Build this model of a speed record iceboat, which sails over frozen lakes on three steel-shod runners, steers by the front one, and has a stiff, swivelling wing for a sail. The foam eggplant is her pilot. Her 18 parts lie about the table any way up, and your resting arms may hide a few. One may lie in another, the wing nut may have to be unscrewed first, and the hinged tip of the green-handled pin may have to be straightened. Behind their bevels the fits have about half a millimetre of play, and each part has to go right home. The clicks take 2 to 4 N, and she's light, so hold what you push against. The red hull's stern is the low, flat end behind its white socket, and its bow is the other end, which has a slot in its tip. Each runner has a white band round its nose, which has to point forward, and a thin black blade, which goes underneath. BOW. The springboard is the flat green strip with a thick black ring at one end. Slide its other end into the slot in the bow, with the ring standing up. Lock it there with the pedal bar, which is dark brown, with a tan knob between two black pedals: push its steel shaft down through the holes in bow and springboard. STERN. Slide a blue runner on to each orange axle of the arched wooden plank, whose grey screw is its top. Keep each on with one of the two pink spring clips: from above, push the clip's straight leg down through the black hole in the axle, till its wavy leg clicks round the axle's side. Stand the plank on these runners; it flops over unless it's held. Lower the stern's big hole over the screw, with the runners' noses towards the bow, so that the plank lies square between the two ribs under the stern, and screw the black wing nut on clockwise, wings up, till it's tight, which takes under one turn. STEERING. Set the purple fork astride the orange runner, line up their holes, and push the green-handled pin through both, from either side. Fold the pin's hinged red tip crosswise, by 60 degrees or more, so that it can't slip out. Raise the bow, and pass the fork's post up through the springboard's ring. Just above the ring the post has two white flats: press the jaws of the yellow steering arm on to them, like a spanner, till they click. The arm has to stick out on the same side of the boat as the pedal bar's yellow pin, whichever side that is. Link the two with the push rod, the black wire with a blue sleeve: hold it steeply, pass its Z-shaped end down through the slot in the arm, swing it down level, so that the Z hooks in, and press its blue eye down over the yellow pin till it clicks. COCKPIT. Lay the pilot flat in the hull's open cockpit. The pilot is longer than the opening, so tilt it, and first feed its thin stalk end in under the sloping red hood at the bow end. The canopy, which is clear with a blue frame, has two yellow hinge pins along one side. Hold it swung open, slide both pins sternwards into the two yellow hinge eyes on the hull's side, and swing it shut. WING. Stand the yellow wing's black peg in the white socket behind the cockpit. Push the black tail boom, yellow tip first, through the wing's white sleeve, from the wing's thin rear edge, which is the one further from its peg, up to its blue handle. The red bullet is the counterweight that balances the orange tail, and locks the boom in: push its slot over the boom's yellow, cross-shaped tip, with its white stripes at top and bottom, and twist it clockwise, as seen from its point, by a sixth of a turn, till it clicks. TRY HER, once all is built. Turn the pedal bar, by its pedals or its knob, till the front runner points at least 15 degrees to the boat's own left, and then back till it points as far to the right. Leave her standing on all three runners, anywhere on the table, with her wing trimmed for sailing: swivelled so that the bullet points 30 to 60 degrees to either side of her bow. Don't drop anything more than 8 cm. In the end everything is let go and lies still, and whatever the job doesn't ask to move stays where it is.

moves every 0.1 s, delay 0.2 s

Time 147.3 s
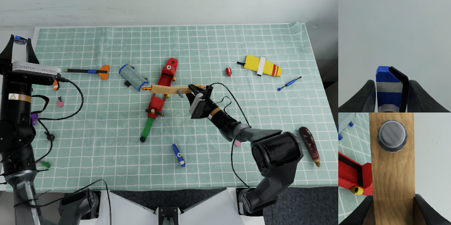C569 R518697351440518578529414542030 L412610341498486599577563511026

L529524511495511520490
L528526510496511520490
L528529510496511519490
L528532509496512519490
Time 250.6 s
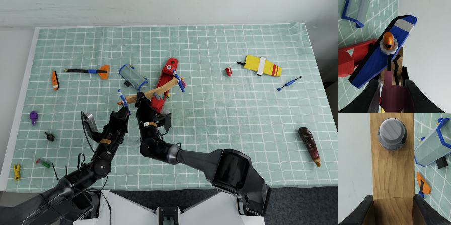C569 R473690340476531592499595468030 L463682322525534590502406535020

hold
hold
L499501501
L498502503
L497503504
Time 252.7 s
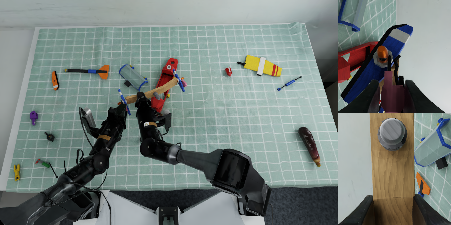C569 R473690340476531592499595468030 L461682325526533591501406534020

L499503499
L499502499
L499502499
L500502500
L500502500
hold
L501500497
L503499494
L503499494
L504499493
L505498491
L506498491
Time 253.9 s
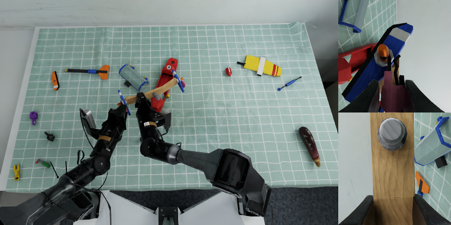C569 R473690340476531592499595468030 L461682325524534591502406534020

L504495494
L502489499503500498500
L501487501504500498500
L501487501504500498500
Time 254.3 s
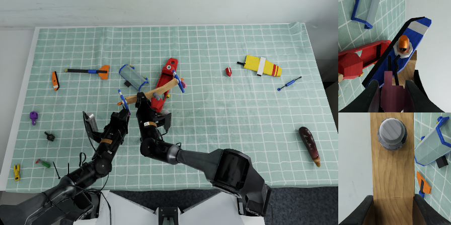C569 R473690340476531592498595468030 L463686322525538589503408538020

L501487501504500498500
L501487501504500498500
L501489501503500498500
L502492501
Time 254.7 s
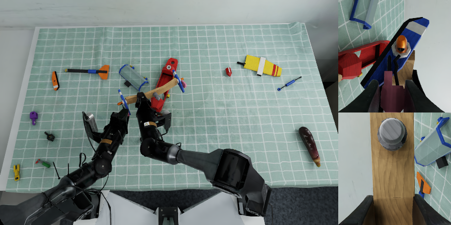C569 R473690340476531592499595468030 L463684322525536590502407537020

L502494501
L502495501
L501496501
L501497501
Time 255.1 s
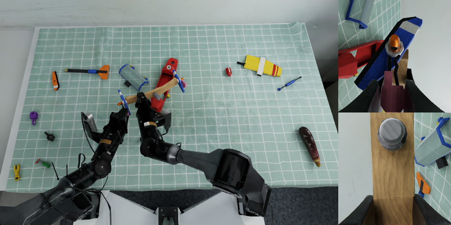C569 R473690340476531592499595468030 L463683322525535590502407536020

hold
hold
hold
hold
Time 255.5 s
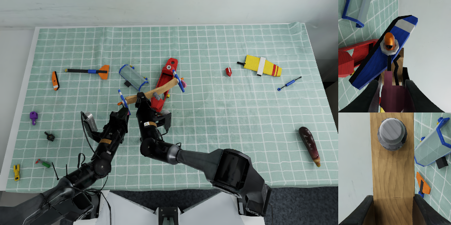C569 R473690340476531592499595468030 L463682322525534590501406535020

L498501501
L495501501
L496501501
L498502500
L500504499
L500504498
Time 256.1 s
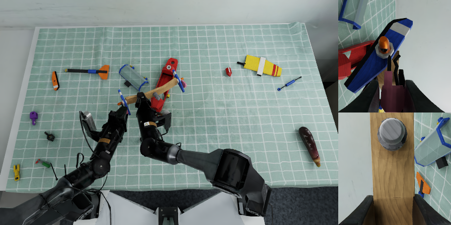C569 R473690340476531592499595468030 L462681323525533591501406534020

L500504498
L500504498
L500504499
L500504499
L499503499
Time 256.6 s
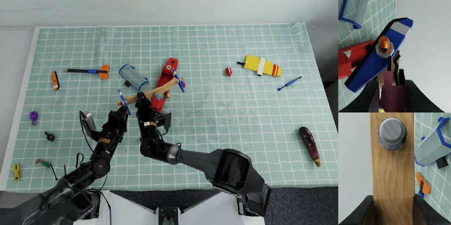C569 R473690340476531592499595468030 L462681323526533591501406534020

L499503499
L499502499
hold
hold
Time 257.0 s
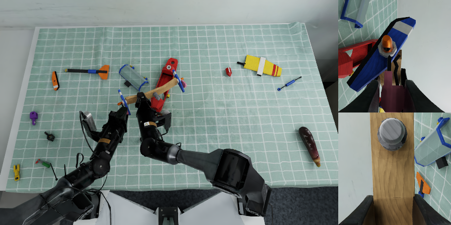C569 R473690340476531592499595468030 L462682322526534590501406535020

hold
L499501500
hold
L498501502
L498501503
L497501504
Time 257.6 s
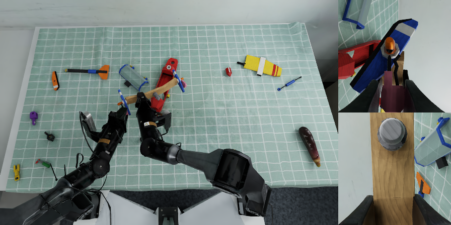C569 R473690340476531592499595468030 L462682322525534590501406535020

L497502505
L498503505
L498503505
L498504504
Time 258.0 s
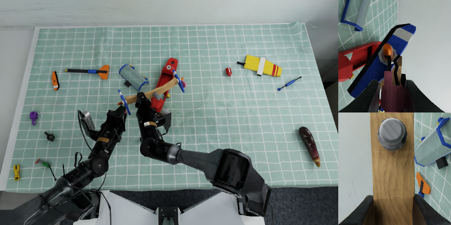C569 R473690340476531592499595468030 L461682324526533591501406534020

L498505503
L500505502
L500505501
L501505501
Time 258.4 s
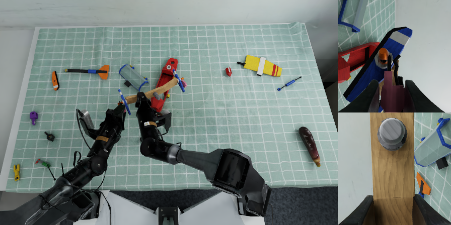C569 R473690340476531592499595468030 L460682324526532591500406534020

L501506501
L501505501
L500503501
hold
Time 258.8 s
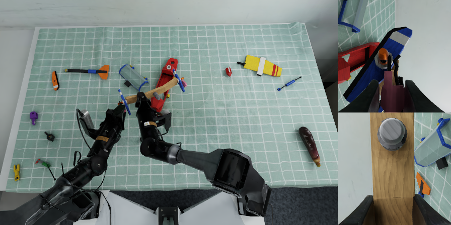C569 R473690340476531592499595468030 L460682324526533591500406534020

L502500498
L503500495
L503499494
L504499493
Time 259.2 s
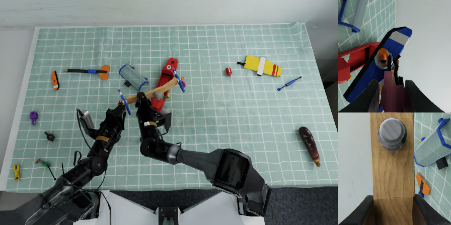C569 R473690340476531592499595468030 L460682324526533591501406533020

L505500492
L504499493
L501496496
L499495498
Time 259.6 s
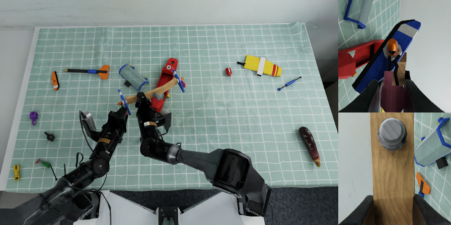C569 R473690340476531592499595468030 L462684322526535590501407536020

L499494499
L499494500
L499494500
L498494500
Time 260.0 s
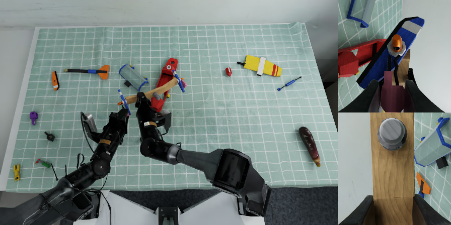C569 R473690340476531592499595468030 L462684322526536590501407537020

L499495500
L499495500
L499497500
L500498500
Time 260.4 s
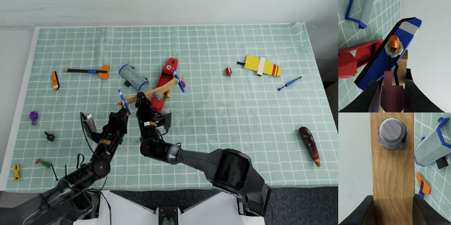C569 R473690340476531592499595468030 L462683322525535590502406535020

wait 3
L501500502
L501500505
L501500505
L502500504
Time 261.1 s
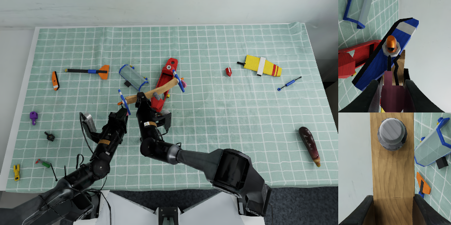C569 R473690340476531592499595468030 L462682322525534591501406535020

L503501502
L503502502
L503502502
L503502502
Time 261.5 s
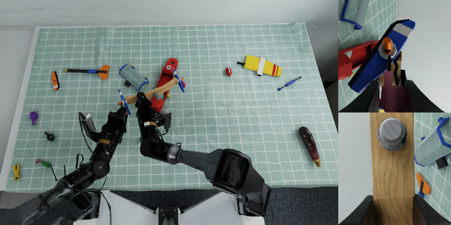C569 R473690340476531592499595468030 L462682322525533591501406534020

L503502502
L502501501
hold
hold
hold
